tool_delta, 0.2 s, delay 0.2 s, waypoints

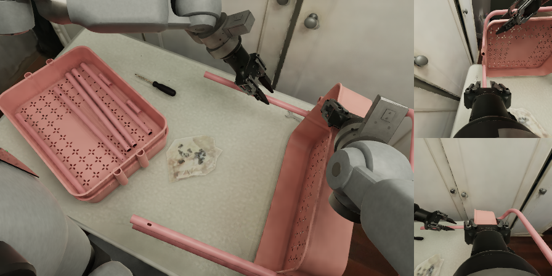R 302 569 369, 32 59 74, 90 5 -43, 76. L 158 681 478, 62 76 -21, -36 4 -93, 36. Camera 833, 0 89 46, 100 0 0

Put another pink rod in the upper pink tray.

R480508500498496499459 L495495524500499499501
